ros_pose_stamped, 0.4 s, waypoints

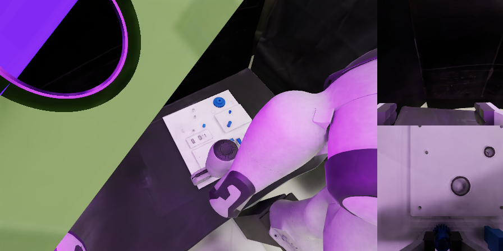R 295 -119 31, 1 0 -100, -12 -99 0, 14. L 463 259 495, 85 2 -53, 1 -100 -2, 78. Camera 197 71 813, 39 -26 -89, -55 -83 0
right_pose: {position: {x: 0.2955, y: -0.1193, z: 0.0313}, orientation: {x: 0.998, y: -0.062, z: 0.004, w: 0.002}}
right_gripper: {position: 0.0141}
left_pose: {position: {x: 0.4626, y: 0.2587, z: 0.4950}, orientation: {x: -0.875, y: 0.002, z: -0.485, w: 0.011}}
left_gripper: {position: 0.0780}

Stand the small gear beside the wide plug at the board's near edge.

right_pose: {position: {x: 0.2954, y: -0.1191, z: 0.0313}, orientation: {x: 0.998, y: -0.059, z: 0.004, w: 0.002}}
right_gripper: {position: 0.0406}
left_pose: {position: {x: 0.4625, y: 0.2587, z: 0.4951}, orientation: {x: -0.874, y: 0.002, z: -0.485, w: 0.011}}
